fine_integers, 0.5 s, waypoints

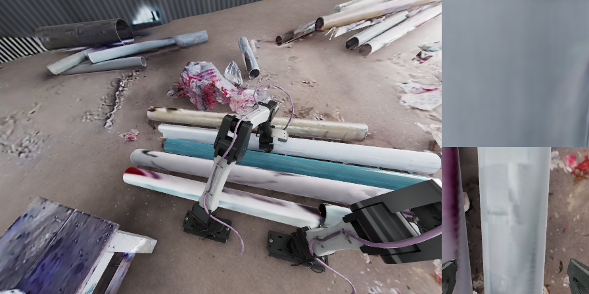R 129 -507 123, -2 -25 -97, -100 2 1, 90. L 444 -42 41, 1 -26 -97, -100 -1 -1, 86. Camera -80 1 733, 54 24 -81, 24 -96 -12
12877,-50663,12347,20576,-21021,2526,8960,44352,-4218,4106,20945,-20793,2795,8578

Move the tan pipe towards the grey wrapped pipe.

12883,-50675,12351,20598,-21021,2529,8960,45178,316,11417,20952,-21002,3020,6264
